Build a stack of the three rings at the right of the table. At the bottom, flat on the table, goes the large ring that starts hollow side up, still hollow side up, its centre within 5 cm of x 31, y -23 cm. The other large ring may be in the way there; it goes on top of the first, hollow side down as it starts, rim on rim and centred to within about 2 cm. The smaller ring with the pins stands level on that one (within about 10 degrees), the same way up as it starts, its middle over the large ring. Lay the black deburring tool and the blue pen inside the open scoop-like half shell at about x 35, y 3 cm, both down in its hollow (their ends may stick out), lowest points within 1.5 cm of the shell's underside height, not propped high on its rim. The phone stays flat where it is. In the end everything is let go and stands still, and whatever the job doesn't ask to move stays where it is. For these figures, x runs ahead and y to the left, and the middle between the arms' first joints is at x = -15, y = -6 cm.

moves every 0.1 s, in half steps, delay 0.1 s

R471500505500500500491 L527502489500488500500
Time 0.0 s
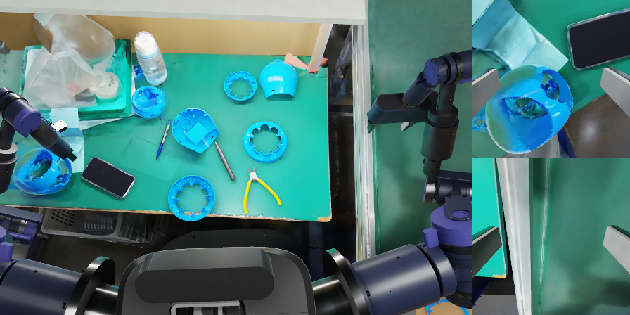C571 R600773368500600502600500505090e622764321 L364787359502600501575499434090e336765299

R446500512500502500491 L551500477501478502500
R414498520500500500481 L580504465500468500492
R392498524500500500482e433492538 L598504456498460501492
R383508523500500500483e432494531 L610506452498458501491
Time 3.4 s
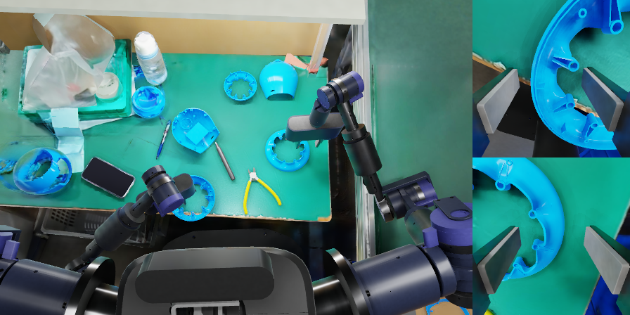C571 R549811370499600500600501508055e597775311 L445815321500600499589500545056e392782271

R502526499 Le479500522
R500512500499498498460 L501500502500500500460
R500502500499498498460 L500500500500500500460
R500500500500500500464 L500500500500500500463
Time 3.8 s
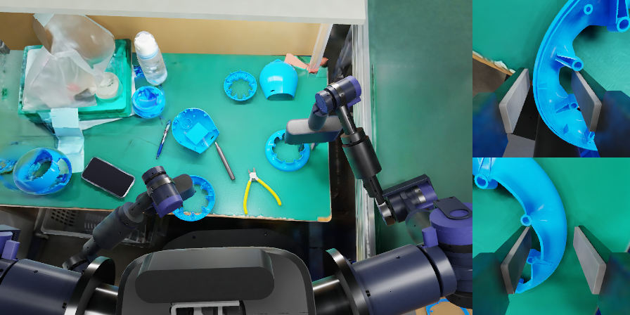C571 R549816370500600499600500509031e598776309 L445816321500600499589501545032e390782273

R500500500500500500476 L500500500500500500473e486500514
R499500498500500500477 L500500500500500500474e487500510
R500500500500500500477 L500500500500500500474
hold
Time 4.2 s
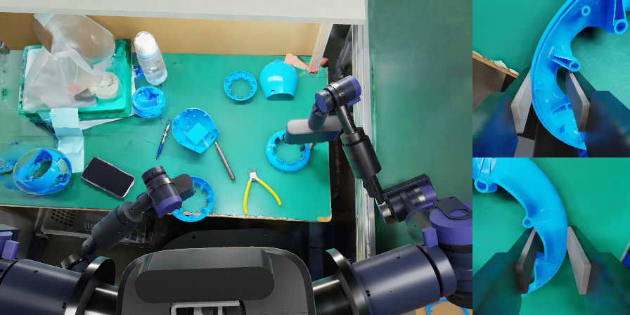C571 R549816370500600499600500509024e597776310 L445816321500600499589501545027e389782274

hold
R500474500 L500470500
R500448500 L501442502
R498420501 L532430521
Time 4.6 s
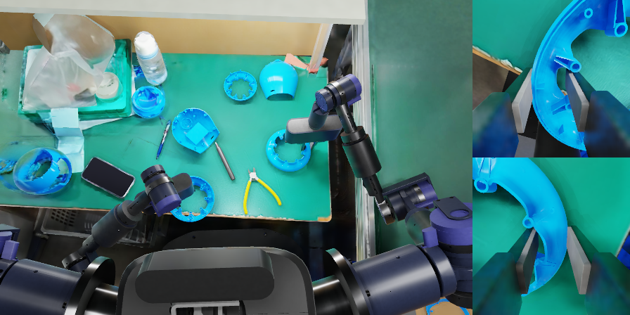C571 R550811370500600499600500509024e597774312 L445810321499600499589501545026e393780278

R500400503 L559426540
R533412512 L584456558e561462590
R566430522 L600486569e545456592
R585458527 L600496571
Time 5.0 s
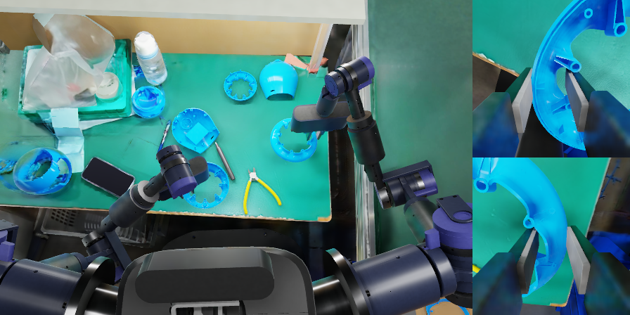C571 R556792372500600499600500509024e598769320 L461801332499600498589501545026e406773293

R593480531 L601496573
R574490523 L601496570e548440580
R552494515 L601496570e544430585
R526496507 L600494574
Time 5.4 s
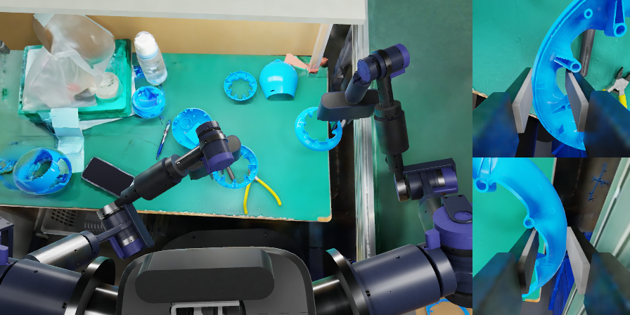C571 R571789377500600500600500509024e607767323 L480801345500600498589501545026e416763307

R506500501 L600496571
L599496567
L596496567e540372589
L567506552
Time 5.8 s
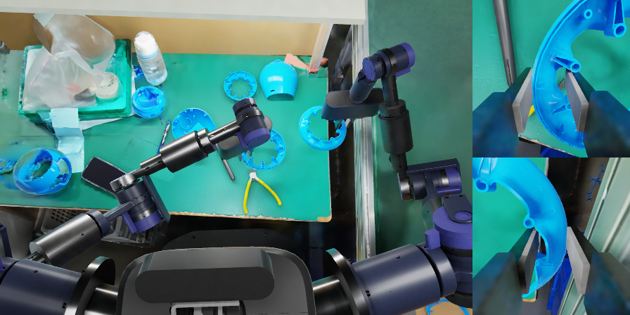C571 R573789378500600500600500508024e609766323 L502802359500600498589501545026e427745320

L541514539
L520510515
Re510498503 L502500506
Re510498503
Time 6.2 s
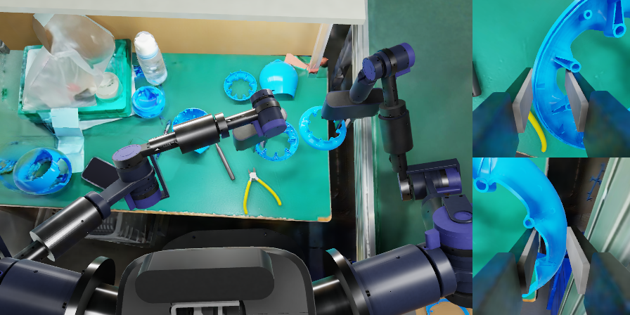C571 R573789377500600499600500509023e609766323 L510804366500600499589501545026e432730329

hold
hold
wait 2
L500522503
L498544507
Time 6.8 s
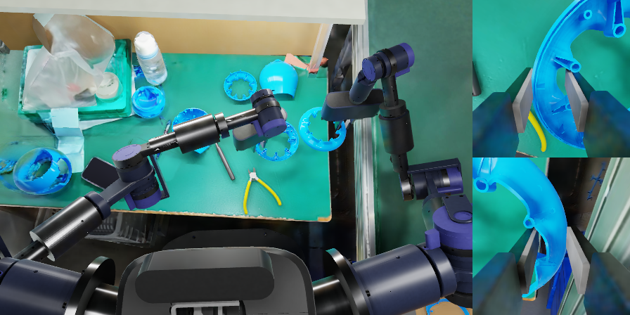C571 R573789377500600499600500509023e610766323 L510804366500600499589500545026e432730329

L498542507
L498532504
L500524503
L500522500
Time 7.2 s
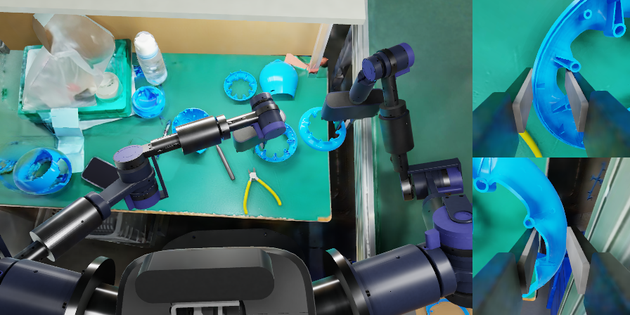C571 R573789377500600499600500509023e610766323 L510812368500600499589500546026e433730328

L500512500500500500523
L500502500500500500523
L500500500500500500514
hold
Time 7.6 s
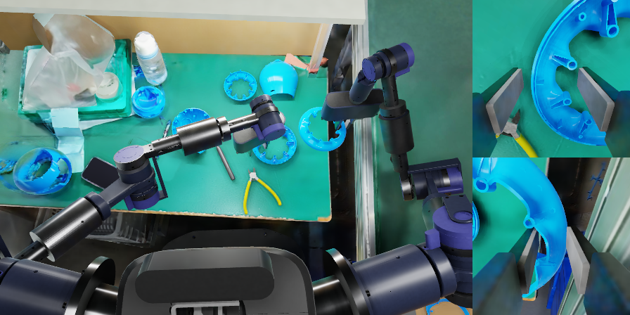C571 R573789377500600499600500509023e610766323 L510814368500600499589500546048e433730328

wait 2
L500470500
L500438500
R472504500 L482412504502504499500e460468547
R445510498 L466396509502508499500e442464559
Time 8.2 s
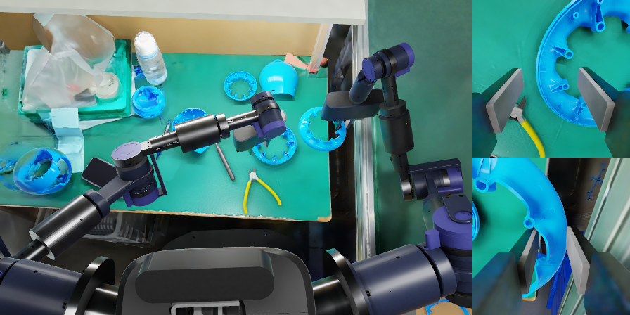C571 R572789377500600499600500508023e609766323 L510806367500600499589500545048e429728331

R412514495 L421434519500520497500
R388518494 L388474523501532494500
R384518495 L372498525501532494495
R388518494 L373502524501530494495
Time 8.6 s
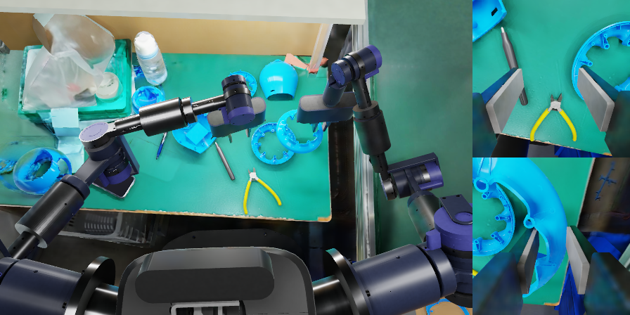C571 R553792376500600499600500508023e597767324 L492793371503600500596497528047e409728342

R422524495 L369502527501530494500
R451532496 L370504526499530496500
R479530499 L373502524499530496495
R496528498 L375500522501530494495
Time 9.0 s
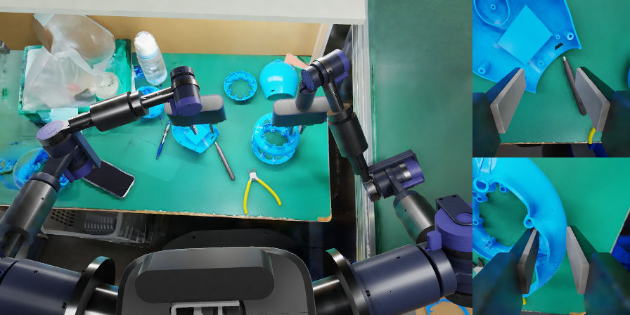C571 R538798376500600499600500509023e587767323 L465793376508600499600492503043e381733345

R500514500 L373502524501530494500e387520477
R500502500 L373504524501530494500e395516471
L406522516500520497500
L435536511500512497500
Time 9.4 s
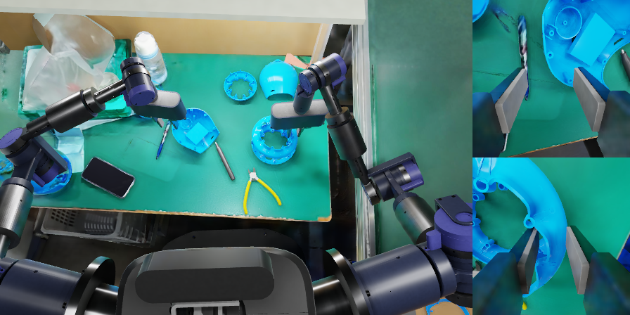C571 R538801376500600499600500509023e587768322 L439794381511599497597488480040e358736341

L470536504499508498500
L491530502
L500516500
L499504498
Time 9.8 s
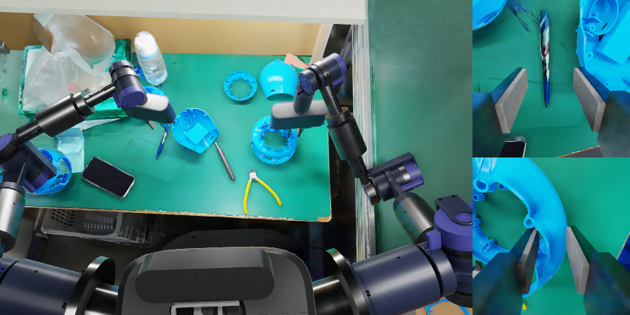C571 R538801376500600499600500509023e586768322 L433800381512599496596487475040e352738338

hold
hold
R499514498504500489490 L495506474503500510500
R502526499508500478490 L487510449506500521500
R502528499506500482490 L491532456505502516500
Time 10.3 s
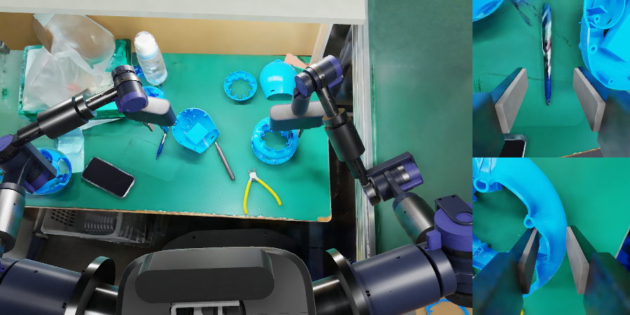C571 R538803375506600501599494508023e586769322 L432801378507600498597493476040e352739338

R500528500504500489490 L493554475502502509500
R500522500 L497552487
R499516498 L499544496
R500514500 L500534500
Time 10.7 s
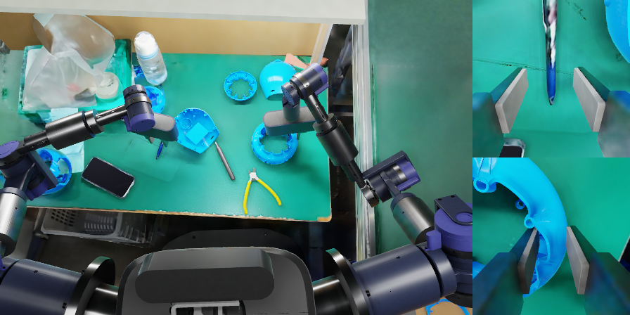C571 R538808376513599504599486509023e585769321 L431811373500600499597499475040e353742336

R500514500 L500526500
R500508500500500500524 L499512498501500502460
R500502500500500500524 L499502498501500502460e502510493
R500502500500500500515 L500500500500500500479e503508495
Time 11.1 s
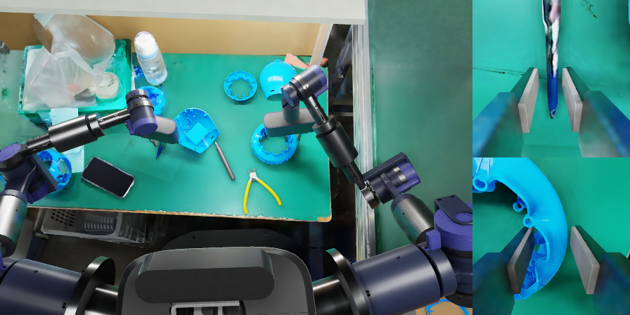C571 R538810376513599504599486508046e585770320 L431815373500600500597500475010e353744334

L500500500499500498490
L500500500500500500490
L500500500500500500490
hold
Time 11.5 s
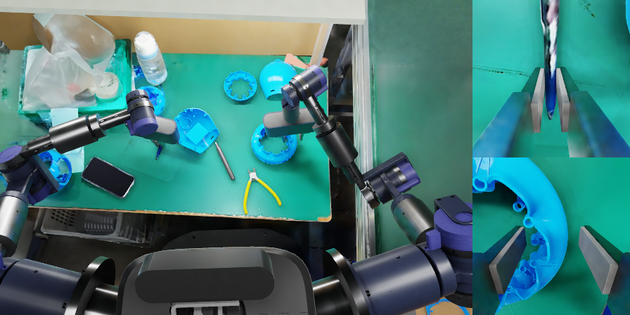C571 R538810376513599504599486508046e585769321 L431815372500600499597500475010e354744334

R500470500 L500474500503484500490
R500440500 L500446500504470502490
R481424521502502506500 L507424502504456502490
R461418538506504511500 L514410502506444501490
R437450565511506520500 L541430501507442499490
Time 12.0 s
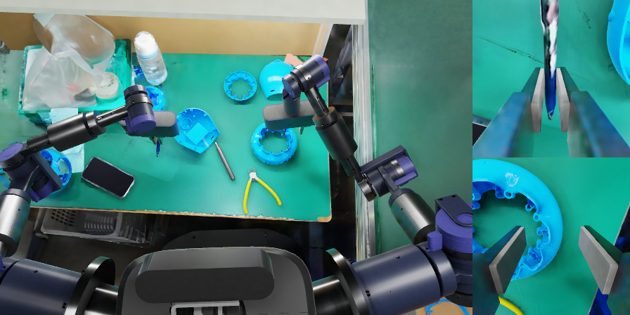C571 R536798378511599505599489507046e582766325 L431804372498600501600502503010e357744335

R416486584513508526500 L565454502507442502490
R411496588513510526500 L590476500507442502490e612514506
R410496586514508527500 L608492498506442501490e626518498
R411496588514508527495 L610504497506446501491
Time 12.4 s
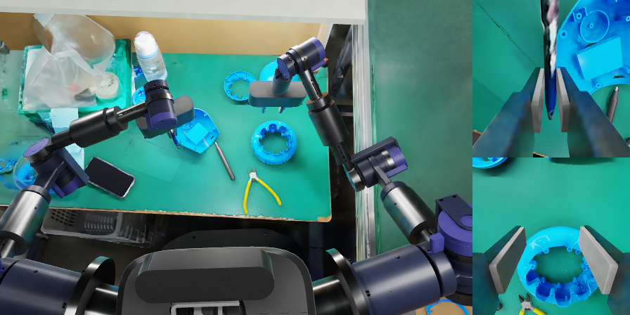C571 R518794396493599514600507501046e574760329 L447794373495600506587502548010e374744338

R411496588511508527495 L604512496507448502491
R413496587513508526500 L569524497504466502491
R415496585513508526500 L538532496502486499491
R436510561509506518500 L513522500500492500491
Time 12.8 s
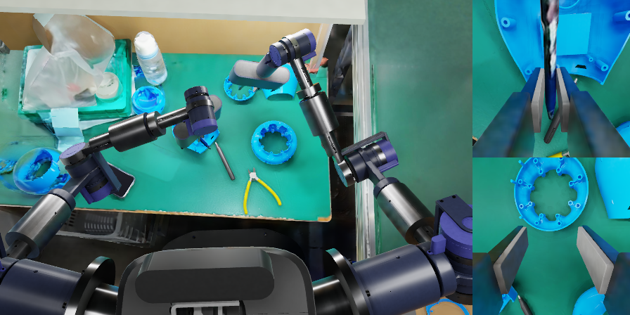C571 R497793417473593526596529496043e567756332 L465799373492599507567500574010e394745336

R457524542506504511500 L504506499
R476528524
R487526510
R494512505
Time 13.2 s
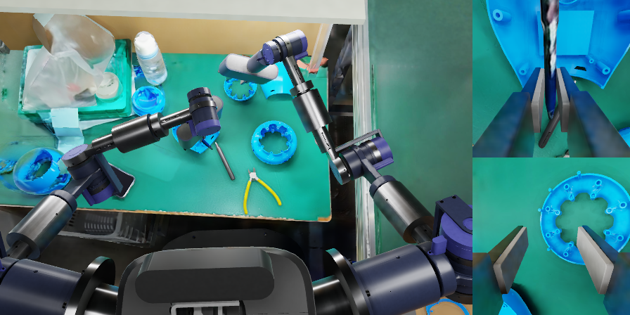C571 R491798423469591529594534495043e564754332 L465800372491599506566501575010e395746335

hold
hold
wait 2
R487524506 L501520502
R474550513 L503540500
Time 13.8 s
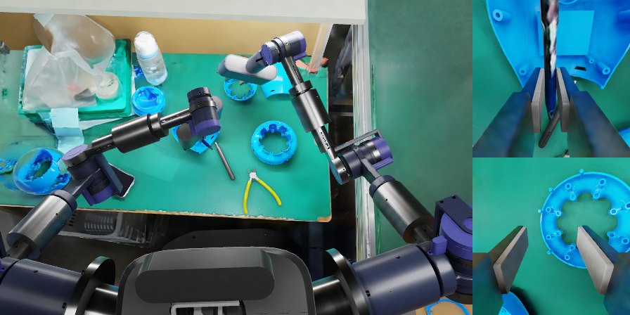C571 R489801424468590529594534495043e563753332 L466801373492599507566501575010e395746335

R476552514 L502540499
R483548514 L500536500
R487536510 L500530500
R491526507 L500524500
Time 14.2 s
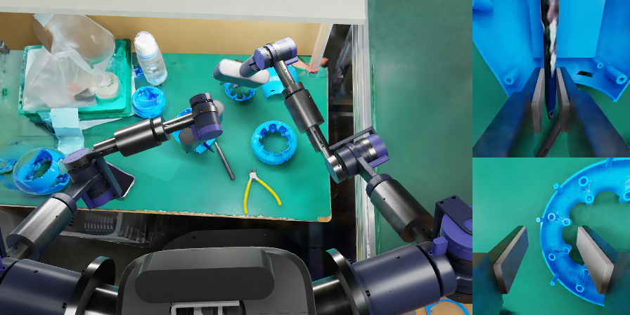C571 R485811427469591528594534494043e560752333 L466809373492599507566501575010e395748333

R497512505500498500460 L500512500500502500514
R498502501500498500460 L500502500500502500514
R500500500500500500476 L500500500500500500505
R500500500500500500477
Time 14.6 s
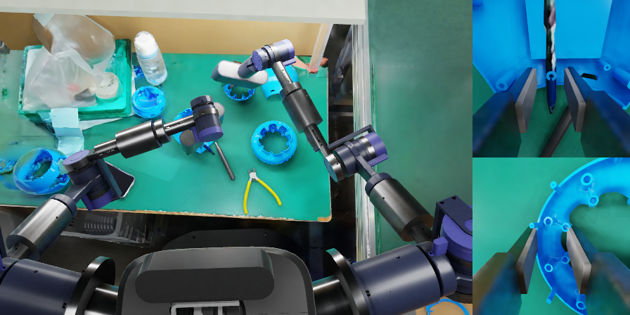C571 R485813427469591528594534496024e559751333 L466811372491599507566501575024e395749333

R500500500500500500477
hold
R497474500500494500490 L500468500
R492446499500488500490 L500436500
R493418488500478500490 L481410495499504498500
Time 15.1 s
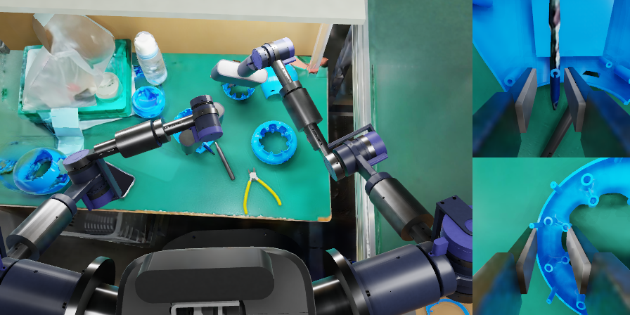C571 R484809427468591527594534499024e560750334 L466808372491599506566501575024e394748333

R497400477500470500490 L459394489499508498500
R519424447500468500490 L420428482498522497500
R541452416500468500490 L389468473495534497500
R551476403500470500490 L371484469496534498500e386532478
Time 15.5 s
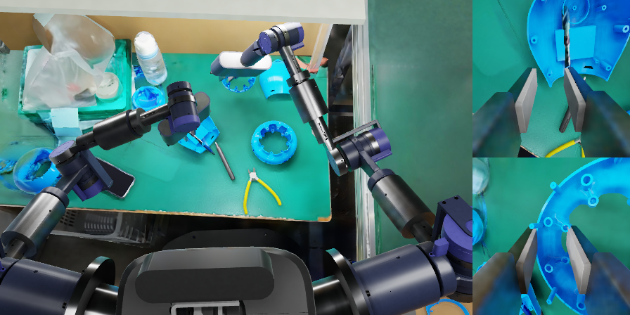C571 R485791418462590520592534520024e563750335 L454789369495600506576500565024e384746337

R556486400500472500490 L373490465496534498500e390530467
R557490398498472501490e544552455 L374492467493532498500
R557490398500472500490e541546458 L374490467493532498500
R556490400500472500490 L377490467495532497500
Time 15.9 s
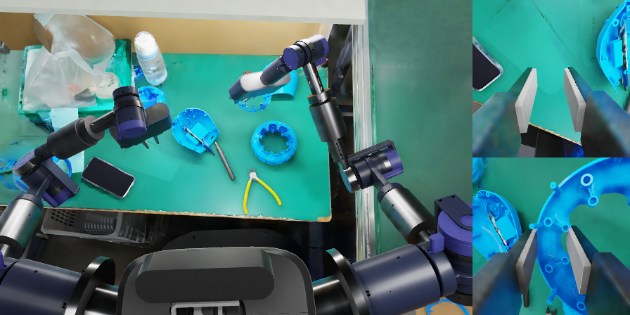C571 R498787394458590510584534543024e574762326 L424786361498600502592501539024e357750330

R556488400500472500490 L380490468495530497500e396506449
R554490404499476498490 L406492475496522498500e426508454
R551492406499478498490 L432496482497516500500
R539502431500480500490 L465498492497508500500
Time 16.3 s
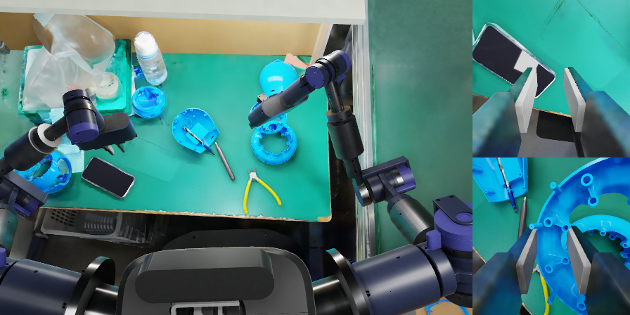C571 R510784372457591501574534558024e582769319 L403784355500600500598500521024e340751322

R527514453500484500490 L490500497
R513520477500492500490
R503524495
R500514500 Le509510495
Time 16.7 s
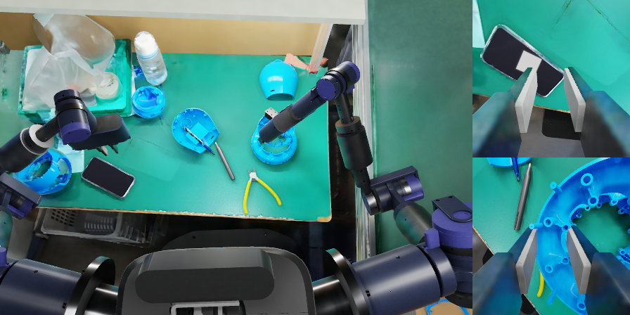C571 R513787366457590498569534563024e587772315 L401784355500600499598500521024e337750321

Le509510495
hold
hold
hold
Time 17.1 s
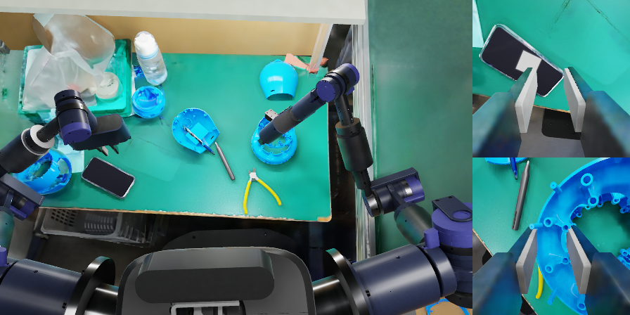C571 R513788366457590498569534563024e588773314 L402784355501600499598500521024e338751320

R505526503500500497490
R510554510501500494490
R508558507
R503550500
R500534500
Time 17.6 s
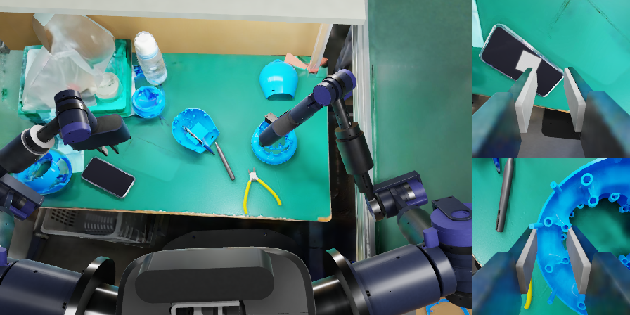C571 R514799368459591498570533564024e590774311 L402784355501600499598500521024e338751320

R500520500
R500516500
R502516499
R502510499500500500515
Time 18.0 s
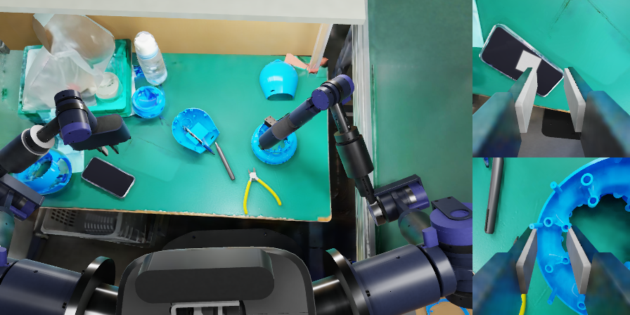C571 R514803368459591498570533564024e591776309 L402784355501600499598500521024e338751320

R500504500500500500515
R500502500500500500509
hold
hold
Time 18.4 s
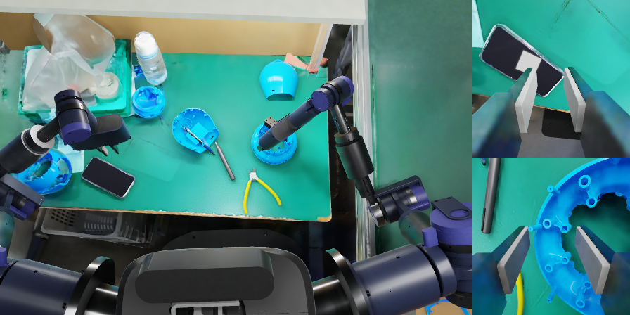C571 R514804368459591498570533564040e592776309 L402784355501600499598500521024e338751320

hold
R510476500
R521450501
R521428501500502497500
R518414501499504493500
R459454497498512481500
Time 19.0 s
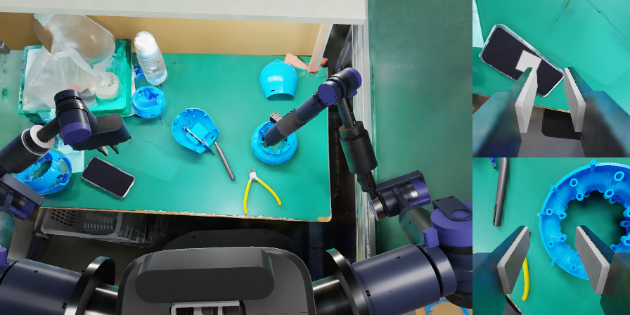C571 R519790367462593498572531562040e587772315 L402784355501600499598500521024e338751320

R404498492498518471500
R387506490498518468500
R383506488498518468500
R390512487498516468500
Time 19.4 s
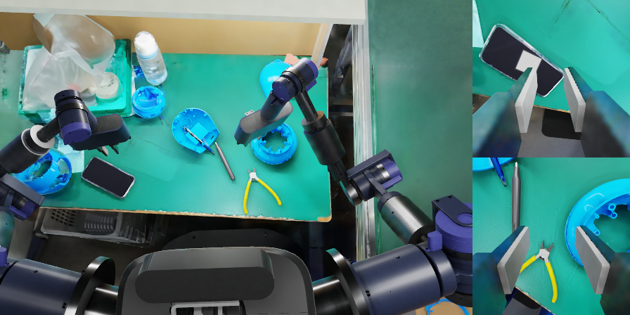C571 R501791366481598500585516551040e570765321 L402784355501600499598500521024e338751320

R395518486498516468500
R427530492499510480500
R461540495499502493500
R489538499
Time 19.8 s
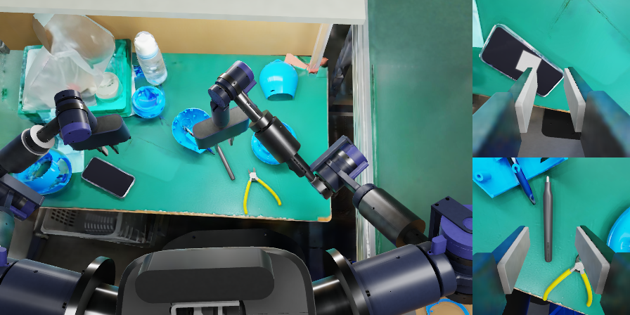C571 R483796364499600499590501543040e550755323 L402784355501600499598500521024e338751320

R497528500
R500514500
Re509500508
Re507498509
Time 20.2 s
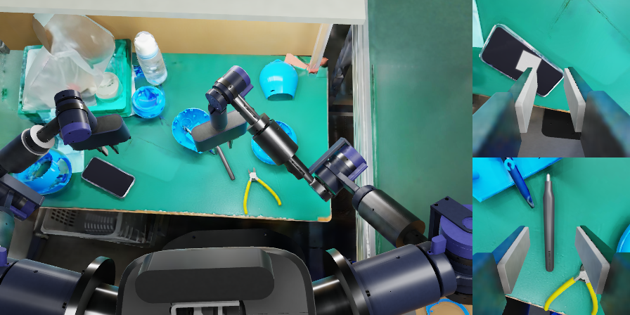C571 R482801363500600499591500542040e550756321 L402784355501600499598500521024e338751320

hold
hold
hold
R502522486
R505546473
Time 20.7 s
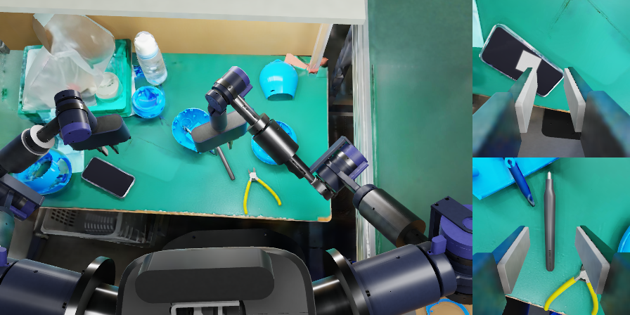C571 R482802363500600499591500542040e551757322 L402784355501600499598500521024e338751320

R505554481
R502552493
R502538499
R502528499e516504508
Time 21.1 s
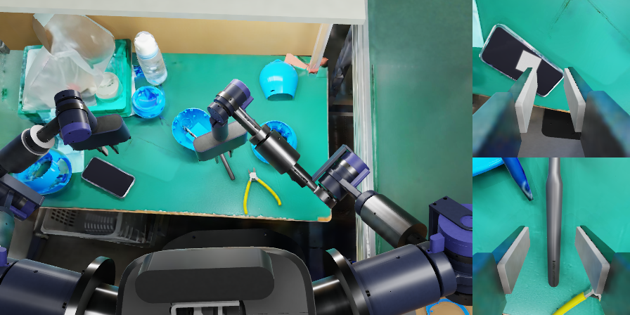C571 R482813360500600499591501542040e553761318 L402784355501600499598500521024e338751320

R500514500500500500461e514500514
R501504502502500499461
R500500500502500499480
R500500500500500500485
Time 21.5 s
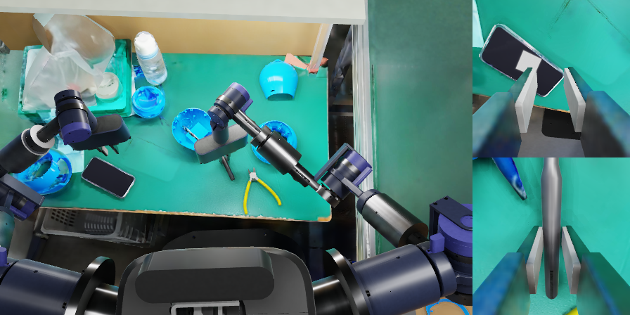C571 R483815360501600499591500542016e555761319 L402784355501600499598500521024e338751320

R500500500500500500485
R500500500500500500485
R500476500501494502490
R500450500502488503490
R495424509505478503490
R488406517507472505490
